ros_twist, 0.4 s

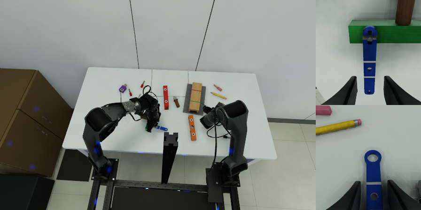R 352 -322 11, 58 -50 -64, -66 -75 0, 32. L 232 57 87, -4 -16 -99, 97 -25 0, 32. Camera -179 21 1016, 49 3 -87, 4 -100 -1

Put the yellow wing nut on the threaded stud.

right_twist: {linear: {x: -0.040, y: 0.035, z: 0.042}, angular: {x: -0.01, y: -0.02, z: 0.03}}
right_gripper: {position: 0.033}
left_twist: {linear: {x: 0.000, y: 0.000, z: 0.000}, angular: {x: 0.00, y: 0.00, z: 0.00}}
left_gripper: {position: 0.033}
